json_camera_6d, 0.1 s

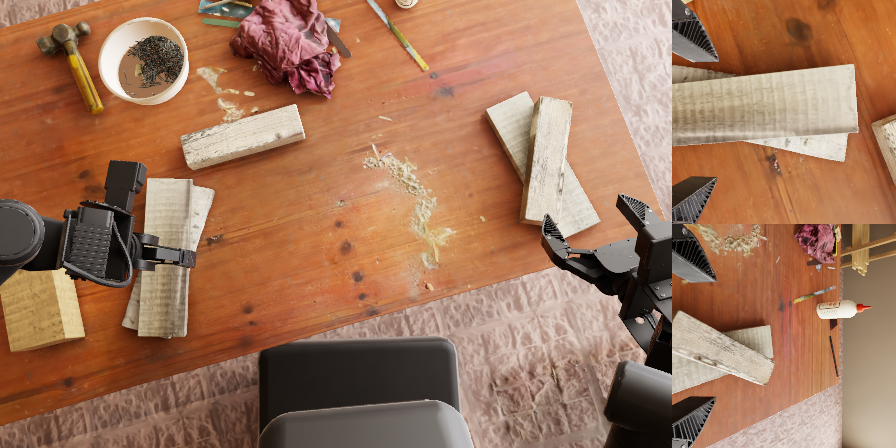R 374 -36 780, -16 -69 70, 96 -26 -4, 108. L -304 61 885, 4 16 99, 100 7 -5, 108. Camera 945, -4 -17 -98
{"right": {"position": [0.374, -0.036, 0.780], "rotation": [-0.212, -0.670, -0.712, 0.964, -0.264, -0.039], "gripper": 0.108}, "left": {"position": [-0.304, 0.061, 0.885], "rotation": [0.081, -0.985, 0.153, 0.996, 0.074, -0.050], "gripper": 0.108}}

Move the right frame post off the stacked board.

{"right": {"position": [0.374, -0.036, 0.780], "rotation": [-0.212, -0.670, -0.712, 0.964, -0.264, -0.039], "gripper": 0.108}, "left": {"position": [-0.307, 0.070, 0.883], "rotation": [0.047, -0.986, 0.163, 0.998, 0.040, -0.046], "gripper": 0.108}}
